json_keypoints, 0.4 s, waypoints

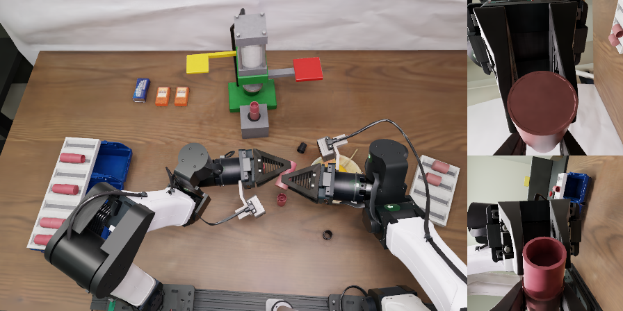R 234 -50 216, 14 98 -16, 14 -17 -97, 25. L 265 -43 220, 11 -99 4, 18 -2 -98, 23. Camera -6 -4 856, 41 10 -90, 6 -100 -8
{"right": {"points": [217.0, -167.6, 234.3, 230.9, -46.3, 237.5, 237.2, -54.2, 193.7]}, "left": {"points": [251.0, 76.5, 215.7, 268.6, -42.9, 199.2, 260.9, -42.3, 241.0]}}

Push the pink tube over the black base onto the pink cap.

{"right": {"points": [216.3, -166.3, 235.9, 233.9, -46.0, 236.0, 242.7, -53.6, 198.5]}, "left": {"points": [254.7, 75.7, 218.7, 278.1, -44.2, 187.5, 254.1, -43.0, 261.2]}}
